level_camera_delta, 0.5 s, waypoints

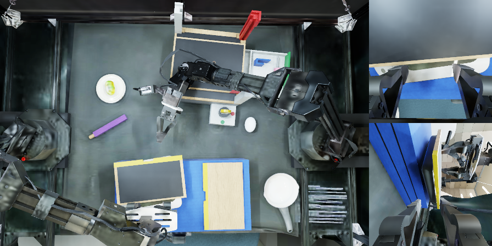R -55 730 7, -41 17 -90, -9 -98 -15, 32. L -78 717 -184, -1 100 3, 100 1 1, 63. Camera 848, 2 100 8, 100 -2 0

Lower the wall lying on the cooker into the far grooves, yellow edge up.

R493488497499499504501 L500499499499498499501
